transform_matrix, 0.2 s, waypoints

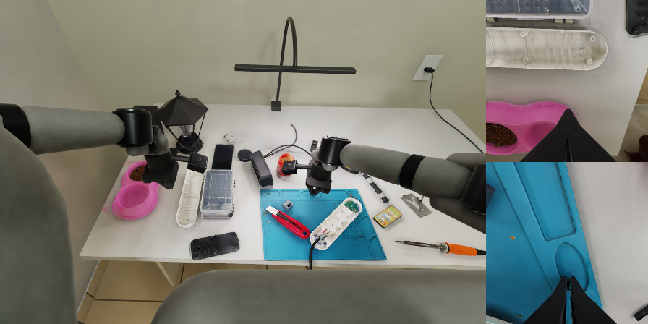R 516 -170 21, 0 0 -100, 96 -27 0, 4. L 451 249 134, 0 0 -100, -100 -1 0, 0. Base. Camera 61 60 639, 69 -1 -73, 0 -100 1
right matrix: 0.269 0.963 0.002 0.516 0.963 -0.269 -0.003 -0.170 -0.003 0.003 -1.000 0.021; gripper: 0.004
left matrix: 0.013 -1.000 0.000 0.451 -1.000 -0.013 -0.002 0.249 0.002 0.000 -1.000 0.134; gripper: 0.000
base: 0.000 0.000 0.000

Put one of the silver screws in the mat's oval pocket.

right matrix: 0.269 0.963 0.002 0.516 0.963 -0.269 -0.004 -0.168 -0.004 0.003 -1.000 0.023; gripper: 0.000
left matrix: 0.015 -1.000 0.004 0.450 -1.000 -0.015 -0.004 0.248 0.004 -0.004 -1.000 0.135
base: 0.000 0.000 0.001
